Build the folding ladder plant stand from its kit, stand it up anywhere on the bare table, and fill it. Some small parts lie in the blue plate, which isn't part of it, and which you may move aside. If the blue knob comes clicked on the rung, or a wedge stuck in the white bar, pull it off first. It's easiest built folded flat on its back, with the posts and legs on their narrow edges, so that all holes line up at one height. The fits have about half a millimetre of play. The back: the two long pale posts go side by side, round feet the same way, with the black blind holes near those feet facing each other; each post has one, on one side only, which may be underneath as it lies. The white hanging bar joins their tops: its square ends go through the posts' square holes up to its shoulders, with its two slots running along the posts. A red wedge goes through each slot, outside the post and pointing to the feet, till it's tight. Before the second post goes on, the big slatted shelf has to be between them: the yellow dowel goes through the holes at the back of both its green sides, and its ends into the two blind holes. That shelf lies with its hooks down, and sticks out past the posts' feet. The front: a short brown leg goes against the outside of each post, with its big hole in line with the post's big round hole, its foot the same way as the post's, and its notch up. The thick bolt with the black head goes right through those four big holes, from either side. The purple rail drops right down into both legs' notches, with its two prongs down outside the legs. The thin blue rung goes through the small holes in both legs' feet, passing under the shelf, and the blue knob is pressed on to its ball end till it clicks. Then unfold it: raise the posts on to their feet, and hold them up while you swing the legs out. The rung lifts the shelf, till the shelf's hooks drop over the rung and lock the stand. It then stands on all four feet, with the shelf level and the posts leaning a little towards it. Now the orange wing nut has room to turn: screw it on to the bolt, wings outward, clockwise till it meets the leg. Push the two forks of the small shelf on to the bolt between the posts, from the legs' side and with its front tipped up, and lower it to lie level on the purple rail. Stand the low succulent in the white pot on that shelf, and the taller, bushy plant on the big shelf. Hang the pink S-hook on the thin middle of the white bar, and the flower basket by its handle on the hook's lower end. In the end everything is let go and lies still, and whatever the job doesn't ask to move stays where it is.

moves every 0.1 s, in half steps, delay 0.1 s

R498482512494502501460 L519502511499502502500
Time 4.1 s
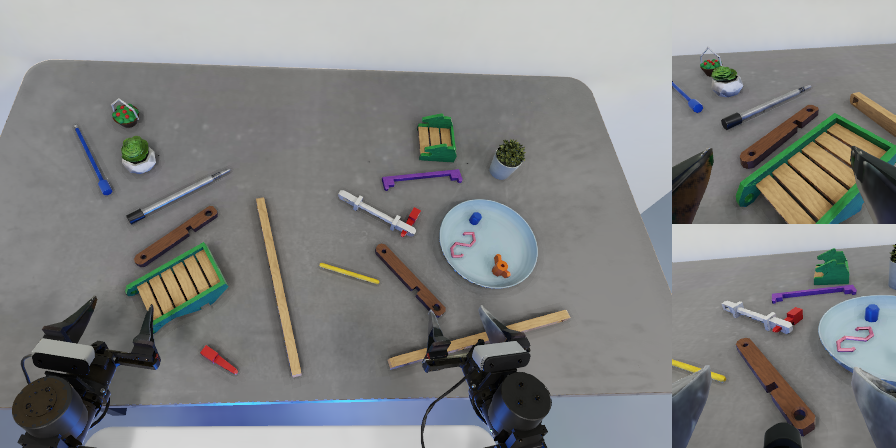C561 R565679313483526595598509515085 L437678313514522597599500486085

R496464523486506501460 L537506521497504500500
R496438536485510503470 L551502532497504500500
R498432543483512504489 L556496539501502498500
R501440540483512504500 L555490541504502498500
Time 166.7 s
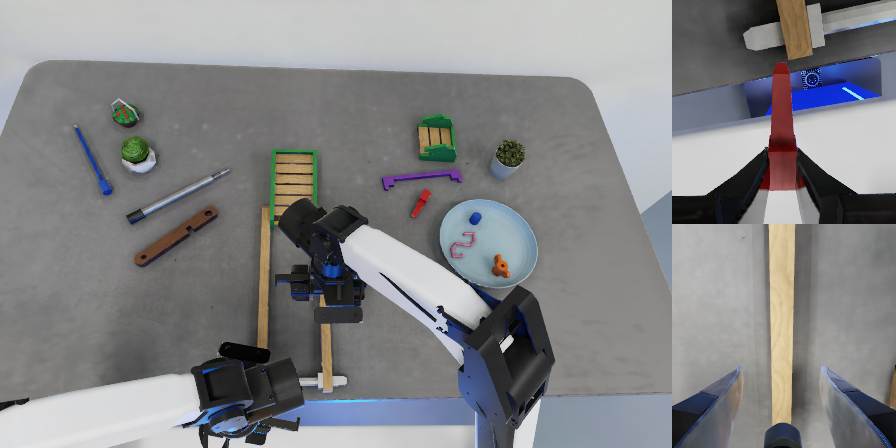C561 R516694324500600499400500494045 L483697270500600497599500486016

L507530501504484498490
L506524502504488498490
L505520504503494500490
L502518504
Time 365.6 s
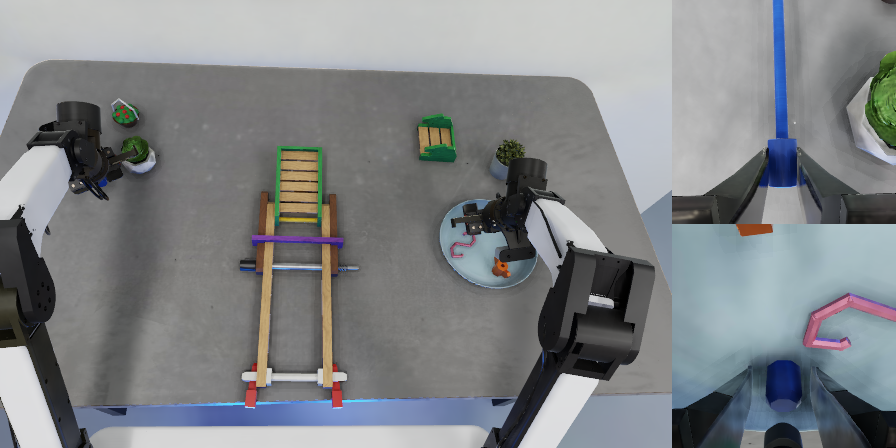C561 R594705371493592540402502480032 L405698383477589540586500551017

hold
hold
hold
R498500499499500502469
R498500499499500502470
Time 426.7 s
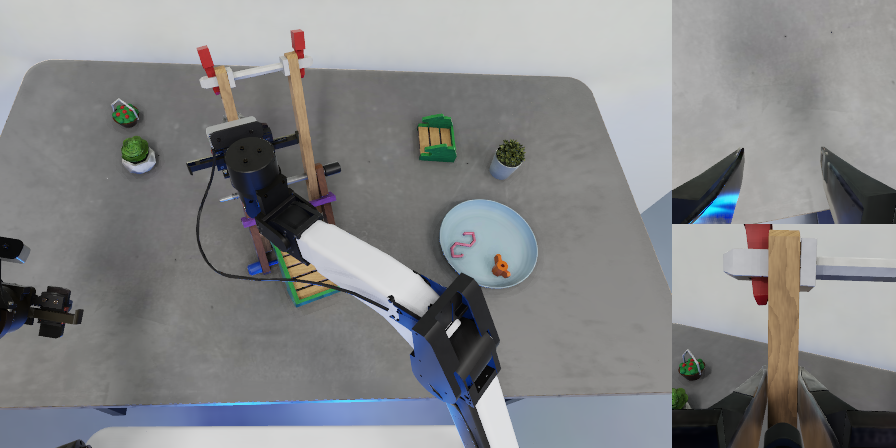C561 R472646380468517593594494534016 L418662306508591540599499485047

R500496500
R500496500
R501496498
R501496498
R500496500
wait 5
R506488487504500501490
R510482472507500504490
R515474463509500505490
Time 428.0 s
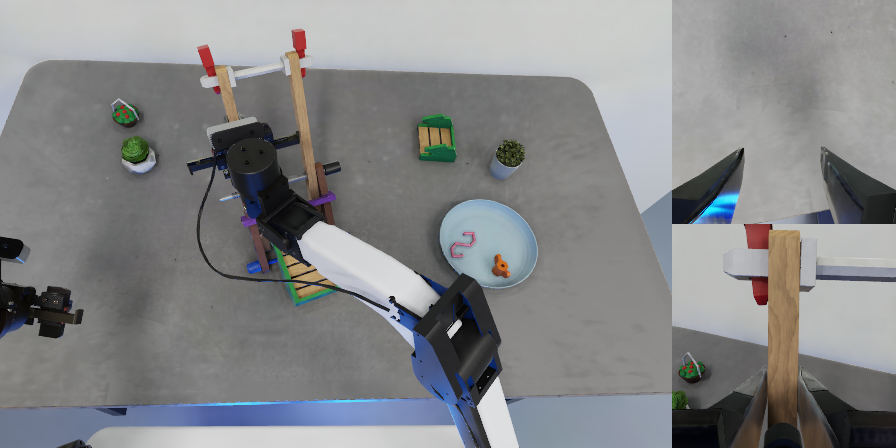C561 R473645379467515593594494534016 L418662306508591540599499485047

R515472460510500503490
R516476459512502505490
R516478459513502506490
R516482459513500506490
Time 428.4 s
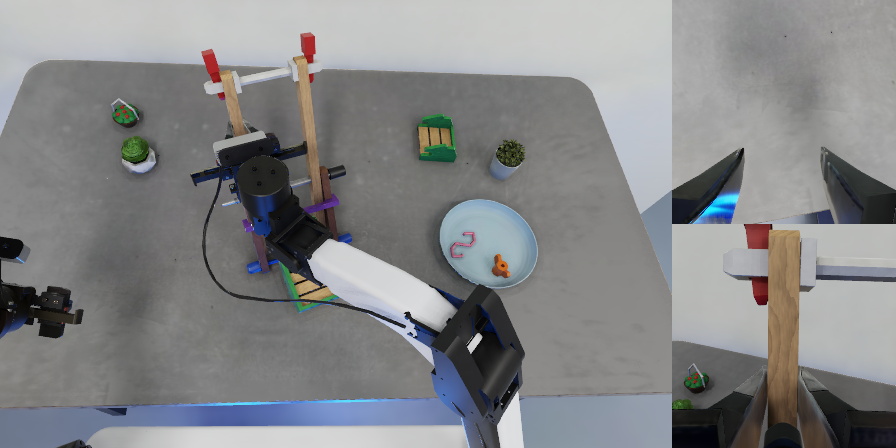C561 R475640372467507594594494533016 L418662306508591540599499485047

R516484459513500506490
R516486459513500506490
R513488459515500504490
R511492465516500506490
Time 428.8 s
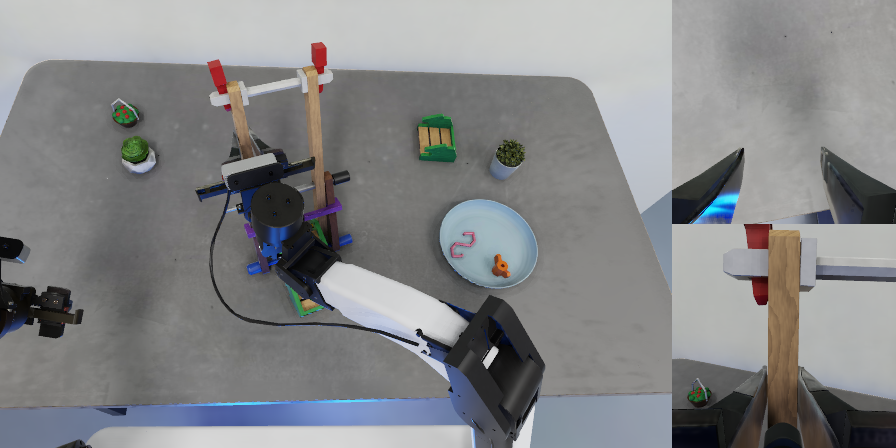C561 R478637365467497594594495533016 L418662306508591540599499485047

R510496469515500507490
R509498471513500506490
R509500471513498506490
R506502474512498505490
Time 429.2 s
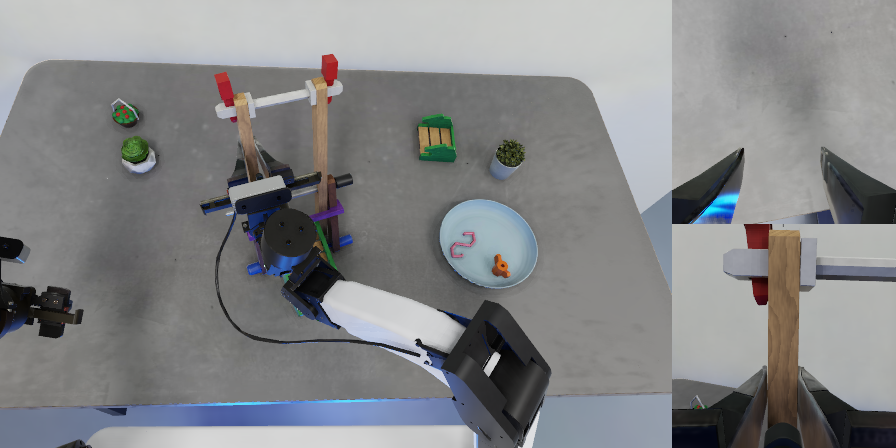C561 R481635360469486594595495531016 L418662306508591540599499485047

R505504478512498505490
R501506483510498503490
R499508486509496502490
R496512486509496502490
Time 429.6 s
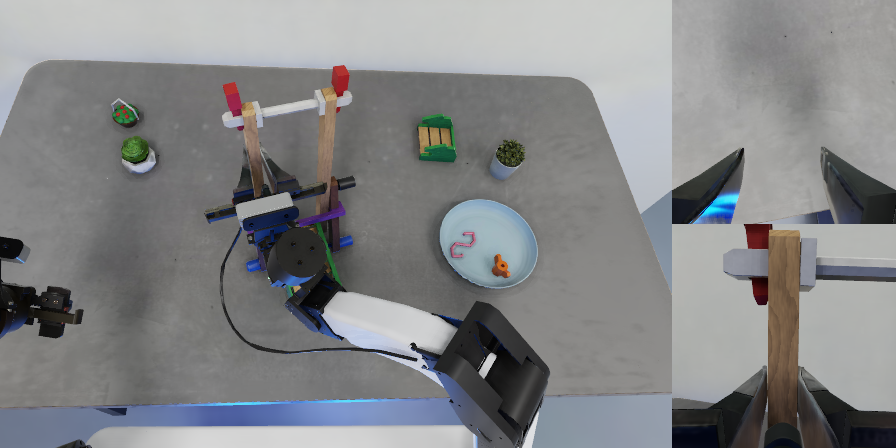C561 R483634357471477593596497529016 L418662306508591540599499485047

R493514486509496502490
R493514486507494501490
R493516486507494501490
R493516486507494501490
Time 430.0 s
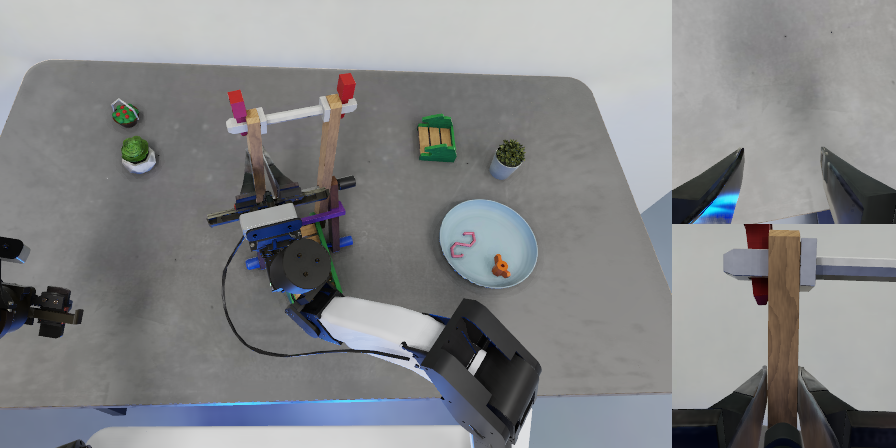C561 R484634355472469591596498528016 L418662306508591540599499485047

R490516487508494499490
R490518487508494499490
R490518487508492499490
R489522488508492499490
